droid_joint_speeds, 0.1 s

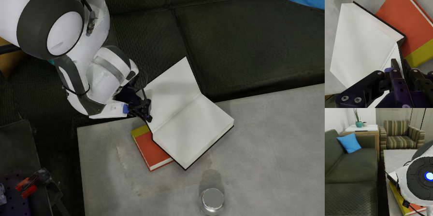R joints 29 64 5 -100 -91 146 68, 504 274 132, 44 -32 -84, -61 58 -54, 11. Camera 315 -312 1093, 21 52 -83, 92 -38 0

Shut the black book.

[0.00, -0.01, 0.01, -0.02, -0.02, 0.06, 0.03, 1.00]
